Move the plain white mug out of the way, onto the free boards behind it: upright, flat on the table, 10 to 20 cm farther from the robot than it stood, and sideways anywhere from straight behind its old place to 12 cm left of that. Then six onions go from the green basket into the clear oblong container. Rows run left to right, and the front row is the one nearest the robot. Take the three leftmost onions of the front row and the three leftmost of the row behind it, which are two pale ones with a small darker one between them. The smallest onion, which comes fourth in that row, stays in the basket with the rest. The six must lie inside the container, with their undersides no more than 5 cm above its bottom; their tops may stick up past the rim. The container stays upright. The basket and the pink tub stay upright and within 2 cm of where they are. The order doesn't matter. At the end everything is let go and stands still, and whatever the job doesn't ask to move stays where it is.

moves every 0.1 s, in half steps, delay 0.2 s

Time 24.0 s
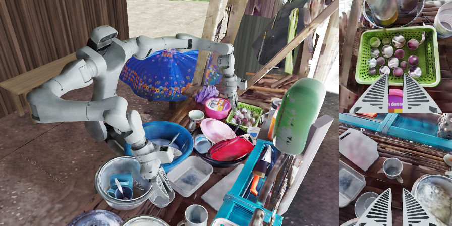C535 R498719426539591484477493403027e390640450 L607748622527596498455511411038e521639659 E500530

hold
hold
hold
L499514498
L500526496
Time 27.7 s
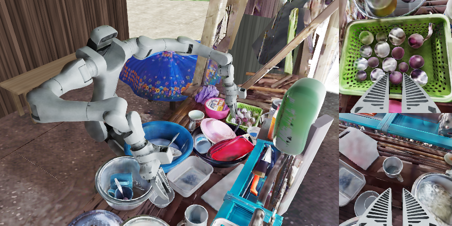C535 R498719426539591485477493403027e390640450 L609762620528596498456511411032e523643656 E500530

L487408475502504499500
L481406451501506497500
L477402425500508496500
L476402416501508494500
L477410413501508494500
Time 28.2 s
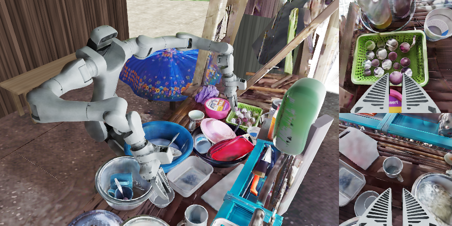C535 R498719426539591485477493403027e390640450 L604742613528596498455511412032e522637659 E500530

L477420413500508496500
L477430413497508495500
L487414407493508493500
L482410391492510491500
L475410377490512492500
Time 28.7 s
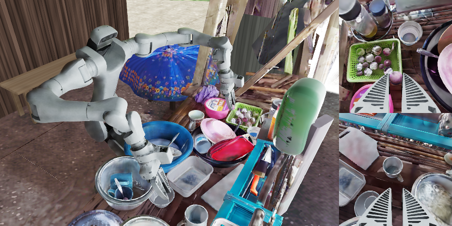C535 R498719426539591485477493403027e390640450 L594727595528596498449513415032e524628655 E500530

L464420367489514493500
L453438371490514495500
L443458373491514496500
L441466374492516498500
L434478379494516501500
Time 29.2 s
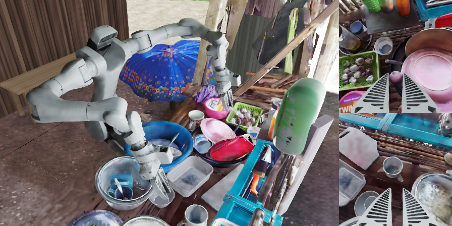C535 R498719426539591485477493403027e390640450 L583713567529595488441508420032e526613646 E500530

L431484381495516503500e508462429
L426490381495516503500e505460421
L427486378495516503500
L422494381499516506500
L419502385500516507500
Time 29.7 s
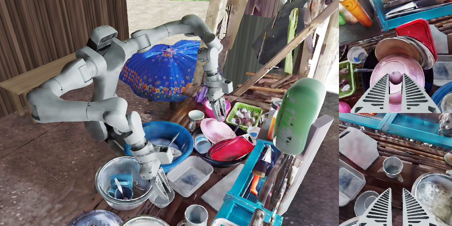C535 R498719426539591485477493403027e390640450 L566710538525595480431503427032e528606630 E500530

L415508386500518507500
L415512386500518507500e482482396
L413512387498516508500e474482389
L418504386500516507500
L418512386500516507500
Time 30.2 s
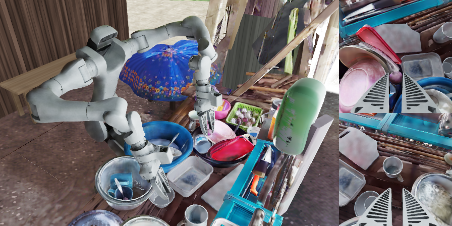C535 R498719426539591485477493403027e390640450 L546711511515596477422497437032e526603606 E500530

L413524389501516509500
L419550395501514509500
L427568397500514507500e453550390
L445596414500510504500e455568401
L460610428501506502500
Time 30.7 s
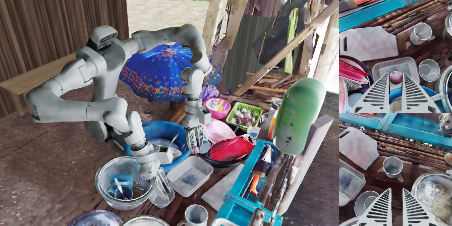C535 R498719426539591485477493403027e390640450 L529716483506597475416491446032e518607581 E500530

L472622454
L479624473
L485618488
L487610494e494580483
L489586497e498566489
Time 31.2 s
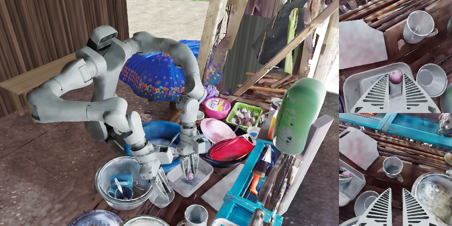C535 R498719426539591485477493403027e390640450 L524743470505597475414491449032e510624564 E500530

L486572504
L490550499
L494538499
L496520498
L496508498
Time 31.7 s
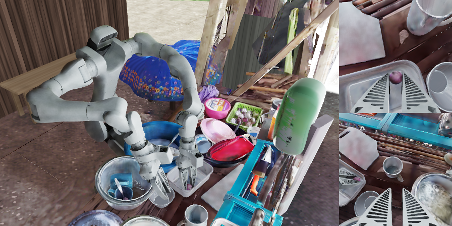C535 R498719426539591485477493403027e390640450 L523760470504597475414491449032e508636561 E500530

L498502497500500500514
L496502498500500500513
L494502499500502500508
L496502500
hold
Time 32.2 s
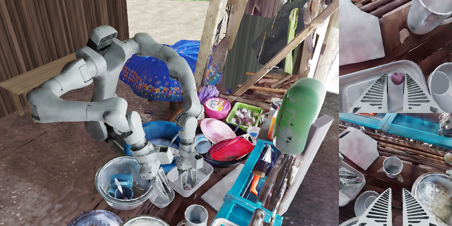C535 R498719426539591485477493403027e390640450 L522762470504597475415490449043e507637560 E500530

hold
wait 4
L500484500
L500470500
L503430498
L506400499
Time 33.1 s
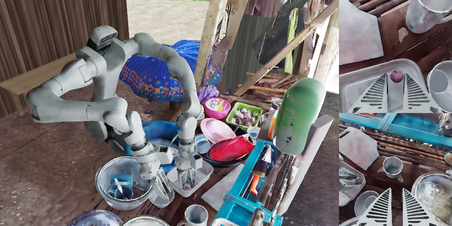C535 R498719426539591485477493403027e390640450 L522761470504597475414491450043e508636561 E500530

L511374503
L512362509e525432536
L519362531e538428557
L524374554499498498500
L545390576500492496500
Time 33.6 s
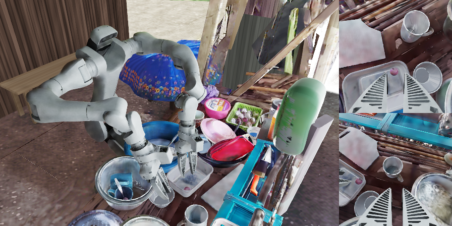C535 R498719426539591485477493403027e390640450 L521735472503597475414490450043e513623568 E500530

L563404586499490494500
L578432600497486492500e533430607
L587454606499484491500e525438609
L589460602496482490500
L590472604496482490500
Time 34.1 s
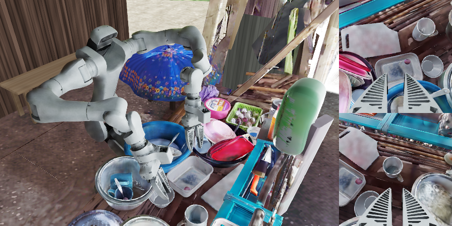C535 R498719426539591485477493403027e390640450 L532715494508597477417494445043e523607589 E500530

L594482609498482489500
L591482608499482491500e501474596
L589484609499482491500e494474593
L589474602496484490500
L586482604497484492500
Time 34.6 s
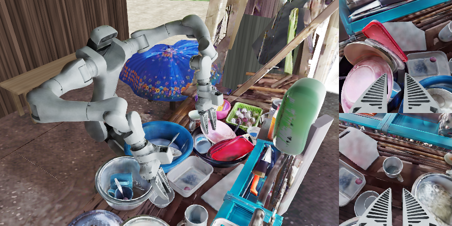C535 R498719426539591485477493403027e390640450 L553712521519596479425500434043e527602614 E500530

L581492612500484493500
L579498616503484493500e486498572
L577502617504484495500e483498564
L575498609502484496500
L572506613502484496500
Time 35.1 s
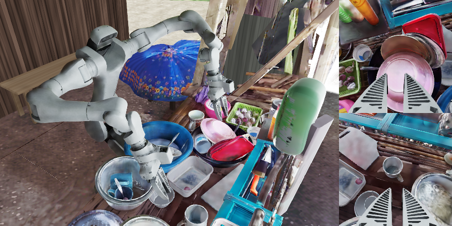C535 R498719426539591485477493403027e390640450 L573711549527595484434506425043e525602634 E500530

L568516618505484497500
L565520620504484500500e488514541
L562526619504486500500e490514537
L563522614504490500500
L556534616503492501500
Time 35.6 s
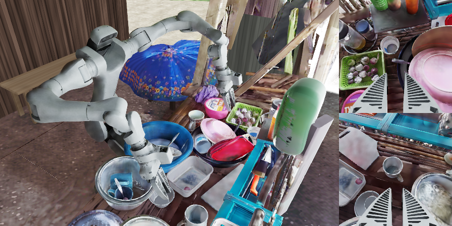C535 R498719426539591485477493403027e390640450 L590716579531595493444512418043e523606646 E500530

L549544620504492502500
L542552620502494503500
L539556619501496506500
L533562618501498506500
L532564616501500506500
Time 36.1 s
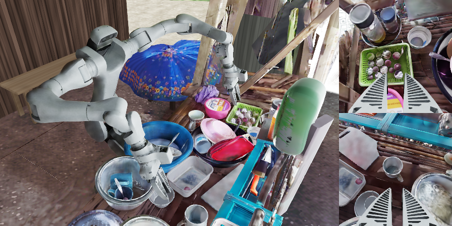C535 R498719426539591485477493403027e390640450 L604726608531595497448515416043e521612654 E500530

L524576591
L519588568
L510572536
L504550514
L503524501
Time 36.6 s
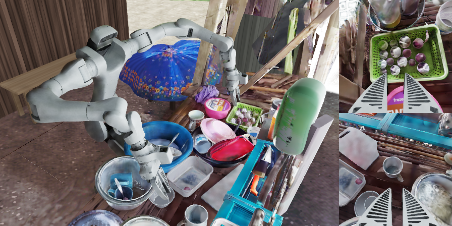C535 R498719426539591485477493403027e390640450 L611744631528596498447514417043e522619656 E500530

L503508498
L505500497
L504498495
L502498496
L502498496
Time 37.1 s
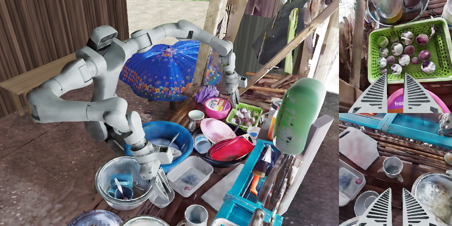C535 R498719426539591485477493403027e390640450 L611748632528596498447514416043e523621655 E500530

L503498498
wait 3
L504510500
L509522499
L507532500
L506536499
L506538499
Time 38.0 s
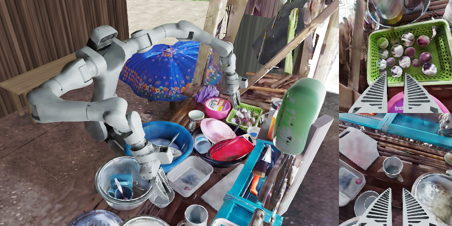C535 R498719426539591485477493403027e390640450 L613751631528596498447514416043e524622653 E500530

L504540500
L506538501
L504538500
L504532500
L502528499
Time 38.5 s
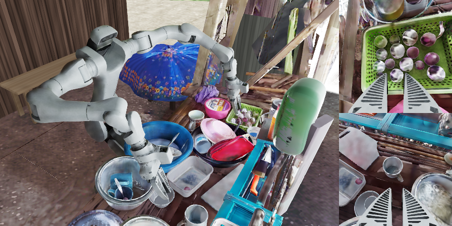C535 R498719426539591485477493403027e390640450 L615759631528596498447514416043e527625648 E500530

L500516500
L497508499
L497504499501500502495
L499502498501500502495
L497502499499500503494
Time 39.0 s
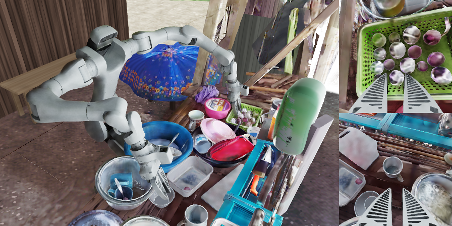C535 R498719426539591485477493403027e390640450 L616763631528596498447514416043e529628645 E500530

L496502500499500503494
L497502502500500500495
L498502501500502500494
L498500501500500500495
L500500500500500500495
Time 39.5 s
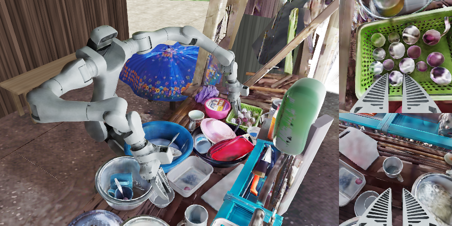C535 R498719426539591485477493403027e390640450 L616763631527596498447513416035e529628645 E500530

L501500502500500500507
hold
hold
hold
hold
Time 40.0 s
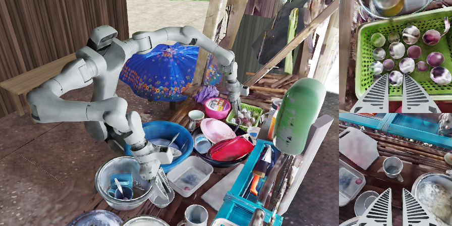C535 R498719426539591485477493403027e390640450 L616763631527596498447513416035e529627645 E500530

L497484499
L496470500
L492440498
L491416496
L484406463
L475408433498498497500
L467410405497498495500
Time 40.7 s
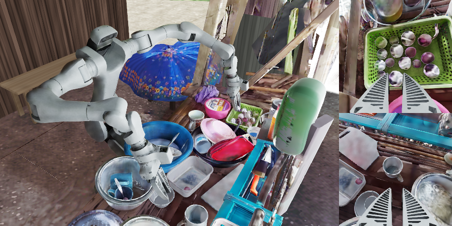C535 R498719426539591485477493403027e390640450 L613751630527596499447514416035e526622650 E500530

L463412398
L461414395498500497500
L461416392497502495500
L459422389497504495500
L459426384495506496500
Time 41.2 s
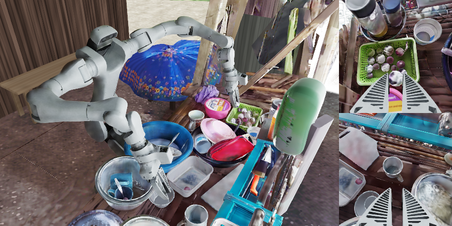C535 R498719426539591485477493403027e390640450 L603731608529596498449514415035e522614652 E500530

L453436383495508496500
L450444381493508497500
L444456379493510500500
L441462379493512500500
L439468378493514500500
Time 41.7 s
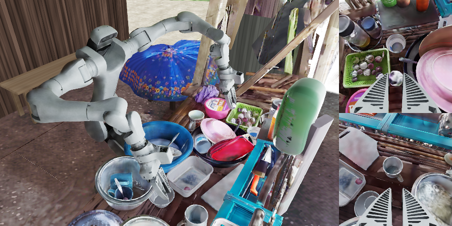C535 R498719426539591485477493403027e390640450 L590716579530595492445511417035e522606646 E500530

L436474377493516500500
L432482380494516501500
L426488381495516503500
L422494381496516505500e497466419
L420498382497518507500e495468412
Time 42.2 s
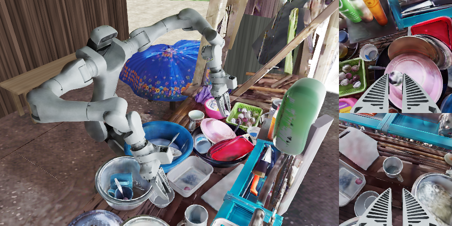C535 R498719426539591485477493403027e390640450 L574710550528595483435505424035e524599634 E500530

L423496383497518507500
L418502384498518508500
L413512387499518510500
L412514388500518512500
L411520390500518512500
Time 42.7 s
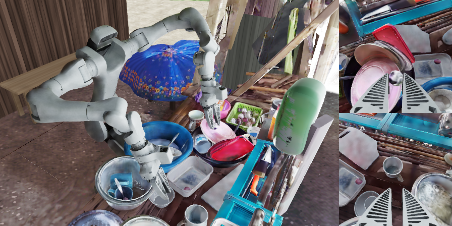C535 R498719426539591485477493403027e390640450 L555709521518596477424499435035e523595613 E500530

L413524389502518511500
L421546391501516509500
L429566393501516509500
L449594409501510506500
L462612420500506504500e486600412
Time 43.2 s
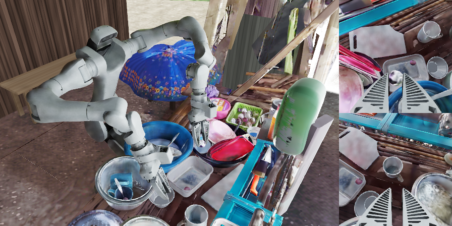C535 R498719426539591485477493403027e390640450 L537715493507596475416492446035e519601588 E500530

L475620445e494602438
L479628470
L486622485
L489614493
L492588498
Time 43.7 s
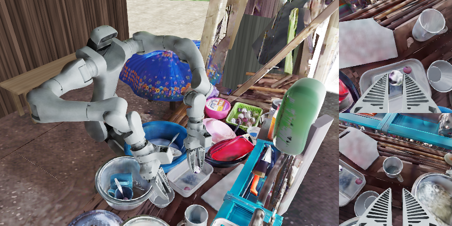C535 R498719426539591485477493403027e390640450 L532742479505597475414491450035e516621571 E500530

L492566498e499554491
L495546496e500542496
L494542501
L494522501
L496508500
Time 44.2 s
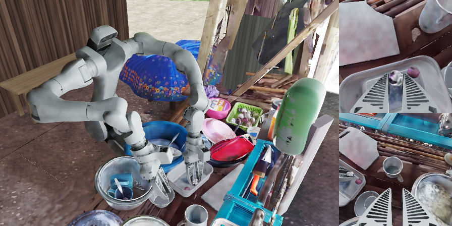C535 R498719426539591485477493403027e390640450 L531760478504597475414491449035e516633568 E500530

L499500498500500500514
L501500497500500500510
L501500497500500500506
hold
hold
